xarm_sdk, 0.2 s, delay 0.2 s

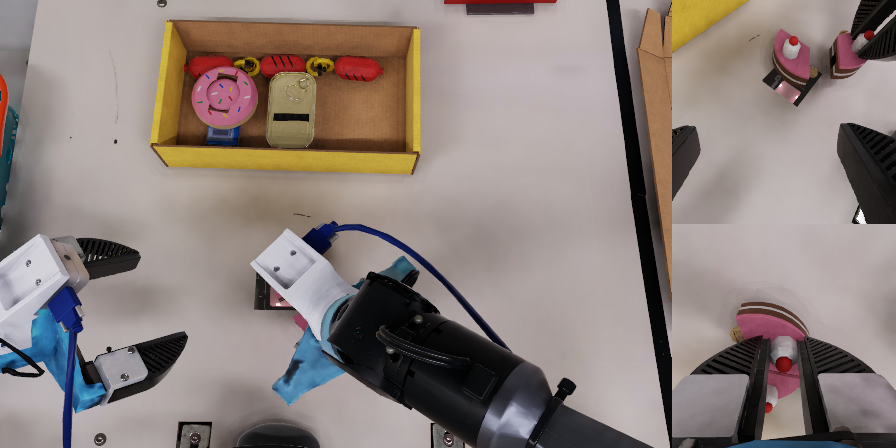R 187 -23 215, 13 15 -98, -71 70 1, 20. L 206 162 249, 31 -68 -67, -81 -56 19, 95. Camera 122 -29 834, 27 1 -96, 0 -100 -1
right.set_servo_cartesian([187.3, -22.9, 214.8, 179.4, 11.5, -134.8])
right.set_gripper_position(173)
left.set_servo_cartesian([205.9, 162.2, 248.9, 164.2, -45.9, -43.9])
left.set_gripper_position(837)

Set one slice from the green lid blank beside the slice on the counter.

right.set_servo_cartesian([188.4, -18.7, 201.1, 179.6, 11.9, -134.3])
right.set_gripper_position(0)
left.set_servo_cartesian([205.7, 162.1, 249.0, 164.1, -45.8, -43.9])
left.set_gripper_position(850)
